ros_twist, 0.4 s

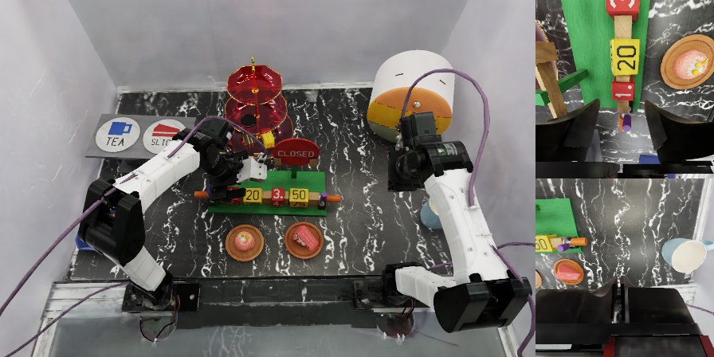R 220 -294 202, 45 -5 -89, -10 -99 0, 5. L 277 123 102, 5 -40 -91, -100 3 -7, 70. Camera -189 3 940, 51 1 -86, -1 -100 -2

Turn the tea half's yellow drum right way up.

right_twist: {linear: {x: 0.000, y: 0.000, z: 0.000}, angular: {x: 0.00, y: 0.00, z: 0.00}}
right_gripper: {position: 0.004}
left_twist: {linear: {x: 0.001, y: 0.003, z: 0.002}, angular: {x: 0.00, y: 0.00, z: 0.00}}
left_gripper: {position: 0.070}
